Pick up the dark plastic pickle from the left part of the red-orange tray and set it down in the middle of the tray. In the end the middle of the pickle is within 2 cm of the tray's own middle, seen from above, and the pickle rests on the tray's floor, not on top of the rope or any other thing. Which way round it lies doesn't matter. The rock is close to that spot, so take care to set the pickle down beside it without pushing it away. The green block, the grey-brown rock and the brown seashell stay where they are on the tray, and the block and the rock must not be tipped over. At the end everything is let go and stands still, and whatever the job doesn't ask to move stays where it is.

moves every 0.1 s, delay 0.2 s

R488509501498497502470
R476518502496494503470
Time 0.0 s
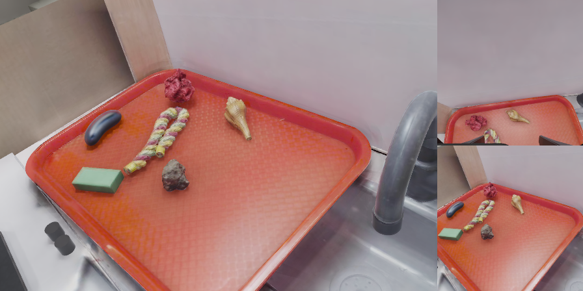C539 R478531355558566548562502422073

R475519502495494503482
R469528499493493505500
R468533497491493506500
R464538495490492507500
R461539495489491508500
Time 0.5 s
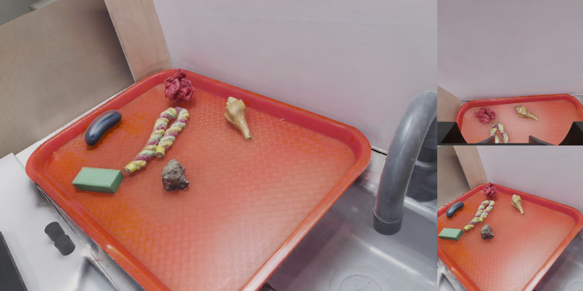C539 R471534358553567551568501427044

R461539493489491508500
R462538493489492507500
R461539492489492507500
R460539492488492507500
R462538492489493507500
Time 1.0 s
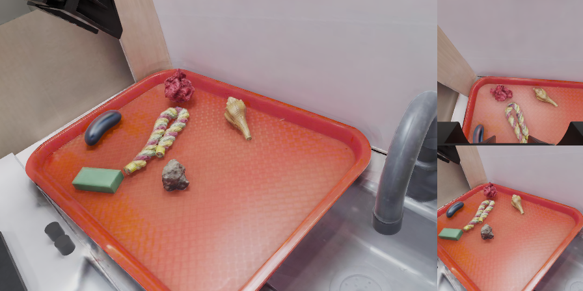C539 R457545359542574552578500438043

R464536491489494507500
R468533490490496506500
R472529490491497506500
R477526490491498505500
R482523490492499504500
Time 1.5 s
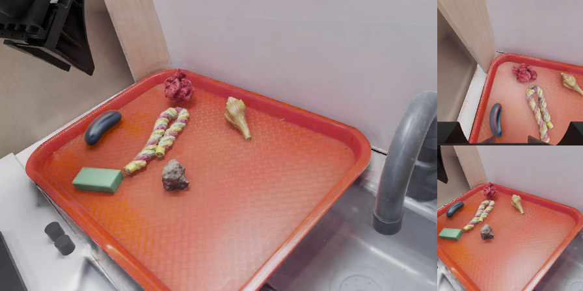C539 R443555360530581550586500448043

R487519489493500503500
R488519489493500503500
R490519489493500503500
R489519490493500503500
R489519490493500503500
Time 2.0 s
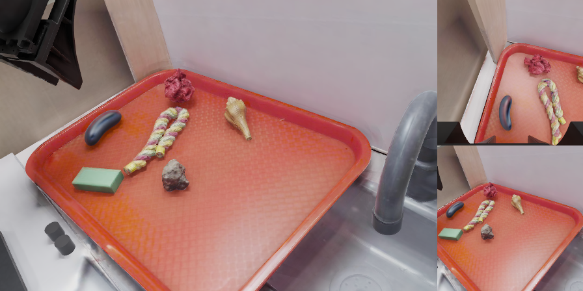C539 R438558360526583549588500452043

R489519490493500503500
R489519490493500503500
R492518490493500502500
R495516490494501502500
R497515490494501502500
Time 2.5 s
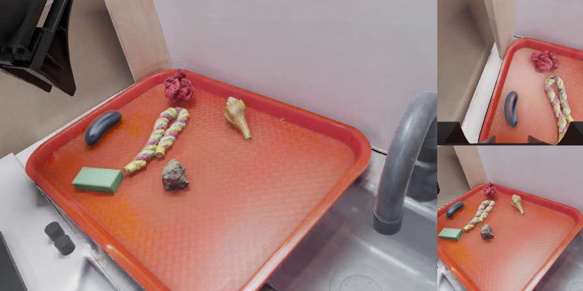C539 R435560360524585548589501454043

R497514491494502502500
R498514491494502501500
R498513491495501501500
R498511492495501501500
R498506495497501501500
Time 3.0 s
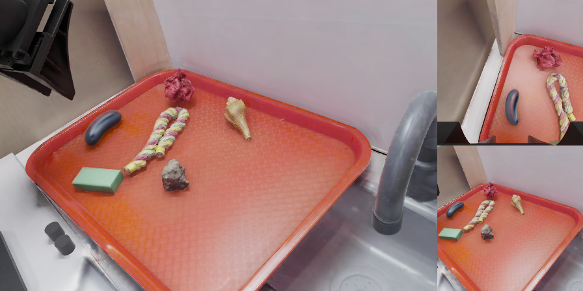C539 R434562360523586546589501454043

R499503497
R499501497
R499501498
R499500498
hold
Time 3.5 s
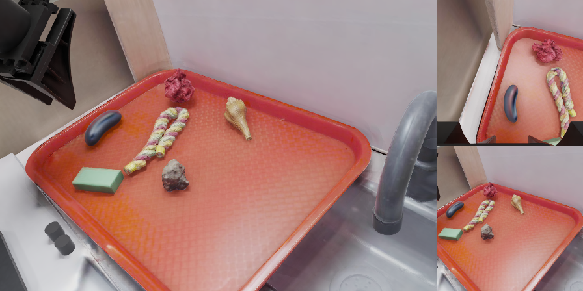C539 R434564358523587543588500453043

hold
hold
hold
hold
R502507505
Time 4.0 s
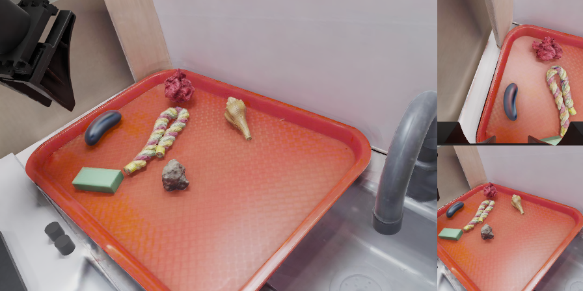C539 R434564358523588542588500453043

R504514509
R508525517
R512531525
R515532529504500499500
R516529531506500498500
R514521527507500497500
R512514523508500497500
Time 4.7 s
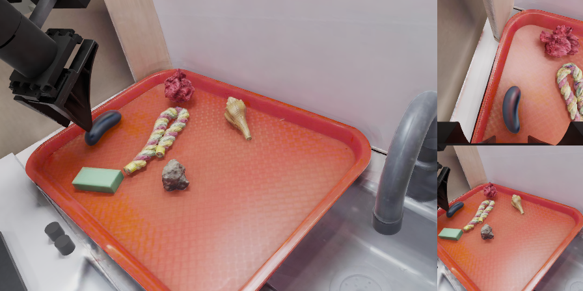C539 R435577361521591537588499453043

R510508518507500497500
R508505515506500498500
R507502511505500498500
R506501509504500499500
R506500507503500499500
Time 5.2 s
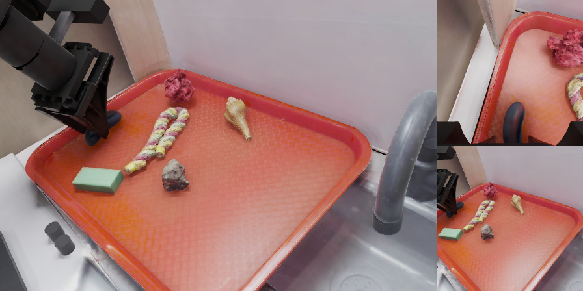C539 R437583365522589540588499453043

R505499506
R505499506503500499495
R505499505502500499495
R504500505502500499491
R502500503501499500491
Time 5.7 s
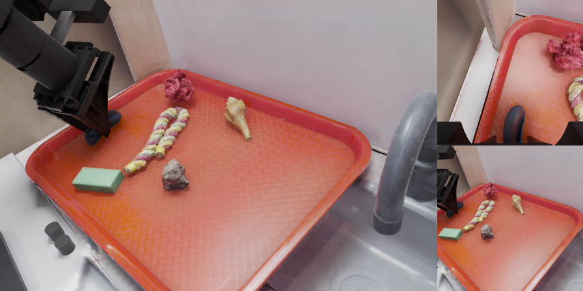C539 R437583366523588542588500452038

R501500502501499500491
R501499501500499500491
R500500501500499500495
R499500500500500500491
R499499500500500500491
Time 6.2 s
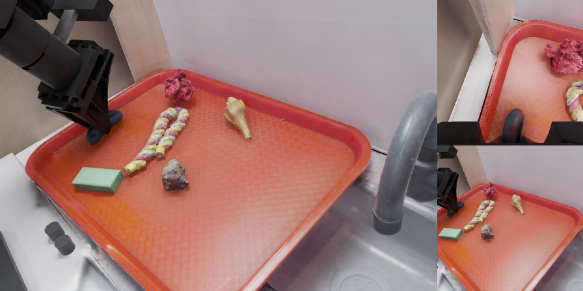C539 R438583367524587542588499453024

R499499500500500500495
R499499500500500500495
R499493500500500500495
R499487500500500500505
R499477500
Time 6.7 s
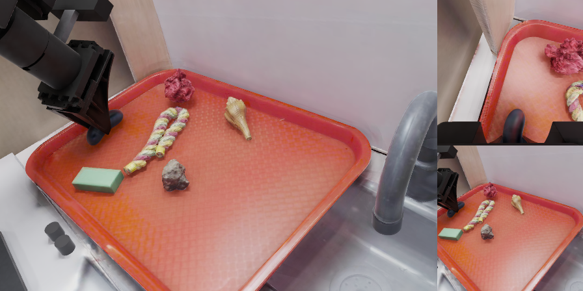C539 R438583367524587542588499453023

R500466501
R500461502
R499463501
R498474497
R497483494
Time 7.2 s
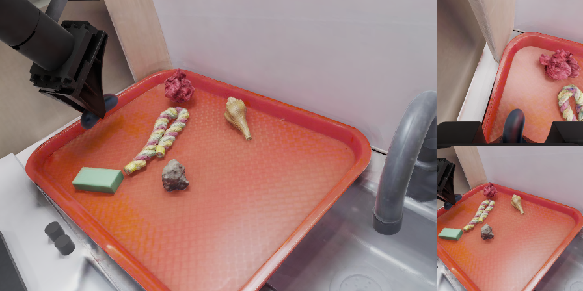C539 R439575368524587544588499453023

R497490493
R497492495
R498492498
R499491500
R499490501
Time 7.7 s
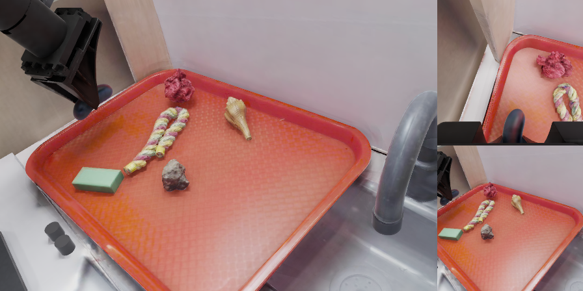C539 R438572367523588542588499453023

R500490501
R500491502
R500494502
hold
hold
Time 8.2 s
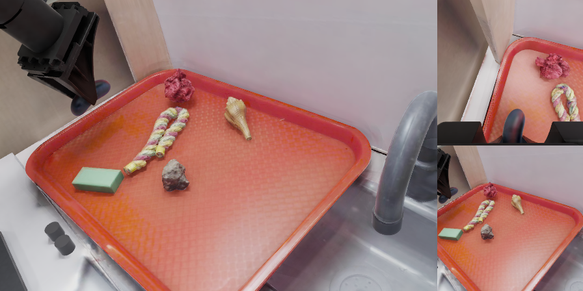C539 R439569367524587543588499453023

hold
hold
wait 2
R511499494500505501490
R522498487500510501490
R533497481500516500490
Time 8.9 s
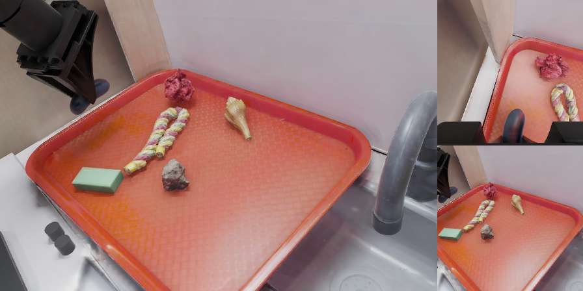C539 R439569367524587542588499453023

R539496478501518500490
R530496483501514500490
R531496484501514500490
R532497483500515500490
R528498486500513500490
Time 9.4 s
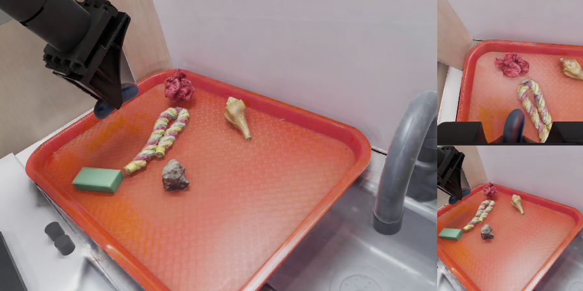C539 R451568360531588537577500436022

R530504484499514500490
R532509482499515501490
R529510484499514501490
R531514484500515500490
R530516489501515498490
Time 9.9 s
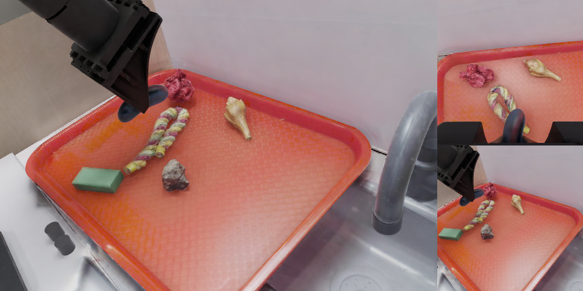C539 R462568353537588530563500422022

R529517490501514498490
R522522490500511498490
R514524492499508498490
R508526493499505499490
R505525492499505500490
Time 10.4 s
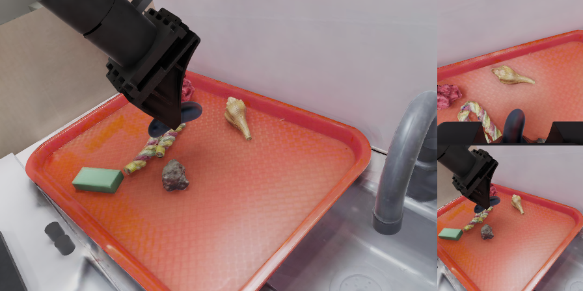C539 R472572349542587525550501413022

R505522492499504500490
R505518493499503499490
R503517494
R501518494
R500520493
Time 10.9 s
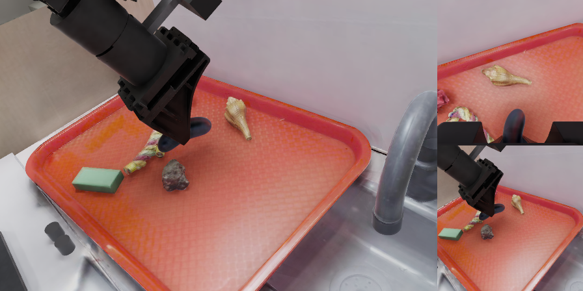C539 R473577347543587524547501412022

R499520493
R500517494
R500514494
R501511495
R500511494
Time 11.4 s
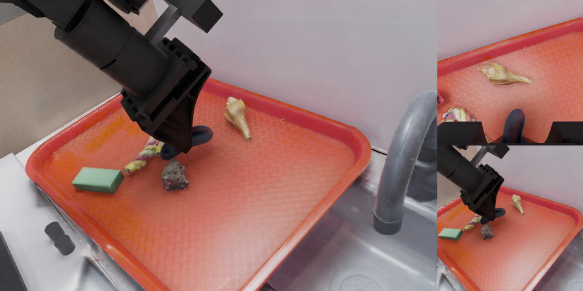C539 R473580347543587524547501412022

R500511493498502501490
R499511493498502501490
R499510494498502501490
R499506496
R501502499
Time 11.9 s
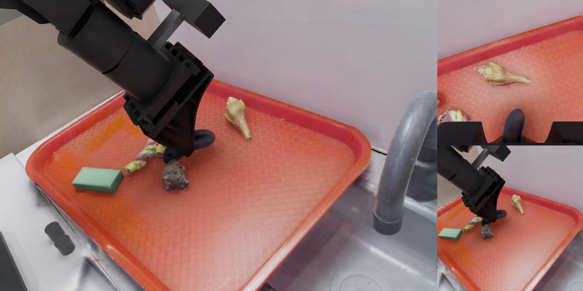C539 R473582346543587523546501411022

hold
hold
hold
R499500499500500500515
R499500499499500500515
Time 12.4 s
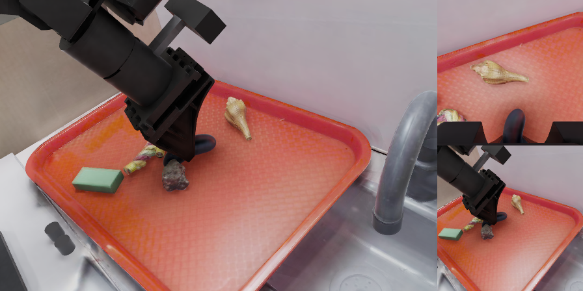C539 R473583346544587522545500411022

R499500500500500500513
hold
hold
hold
hold
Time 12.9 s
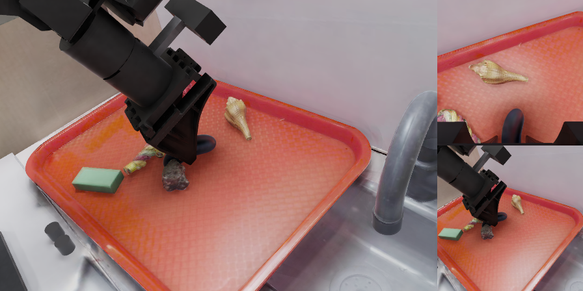C539 R473583346544587522545500411037

hold
R499490500
R498480500
R492464497
R490450496
R479444491501499499538
R467447484500499500538
R468468485498499503525
R476485488496500504500
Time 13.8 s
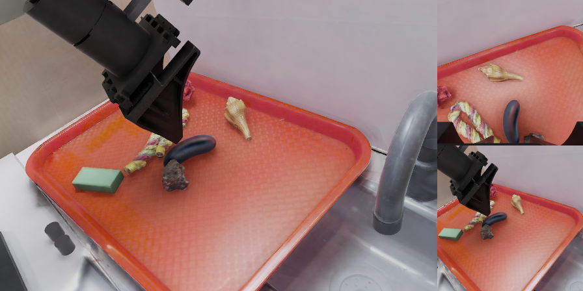C539 R470569344546585524544501410060

R488496493496500504500
R494498497497500503500
R497496499
R499496501
R500495502
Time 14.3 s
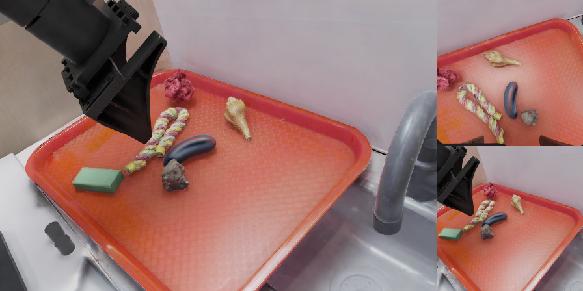C539 R464564340544587522544500410074

R501496502
R501498501
hold
hold
hold
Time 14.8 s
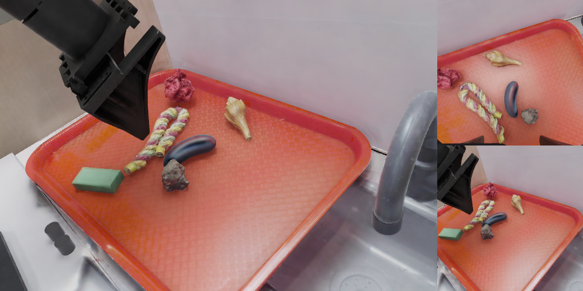C539 R463563340544587522545500411074

hold
hold
hold
hold
hold
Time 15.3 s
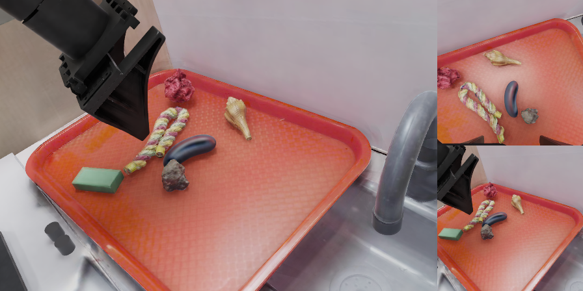C539 R463563340543587522545500411074

hold
hold
hold
hold
hold
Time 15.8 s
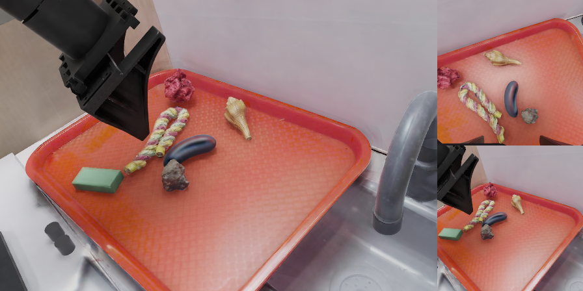C539 R463563340543587522545500411074

done
